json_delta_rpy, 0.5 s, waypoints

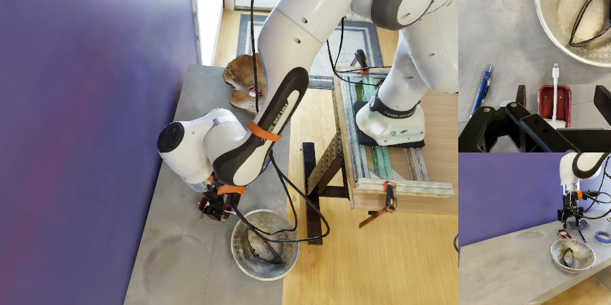R 487 336 118, -36 7 -93, 23 97 -1, 75. Camera 470 595 937, 3 -46 -89, -100 -7 0

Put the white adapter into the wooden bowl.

{"arm": {"position": {"x": 2.3, "y": 4.4, "z": -2.5}, "rotation": {"roll": 0.8, "pitch": 0.8, "yaw": 1.2}, "grip": 0.84}}
